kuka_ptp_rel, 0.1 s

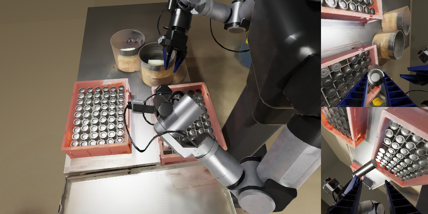R joints -11 -38 -6 -115 -86 87 -14, 316 -135 269, 18 72 -67, -75 -34 -57, 46. L joints -17 24 -11 -121 59 79 45, 348 7 255, 29 -72 -63, 5 -65 76, 30. Camera 296 468 860, 6 -57 -82, -99 -10 0

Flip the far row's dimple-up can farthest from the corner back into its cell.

R: PTP_REL {A1 0.15, A2 0.81, A3 -0.33, A4 1.77, A5 -1.35, A6 -0.04, A7 0.68}
R: GRIP(45.9)
L: PTP_REL {A1 1.74, A2 -0.88, A3 1.44, A4 0.65, A5 2.20, A6 -1.09, A7 -0.08}
L: GRIP(0.0)
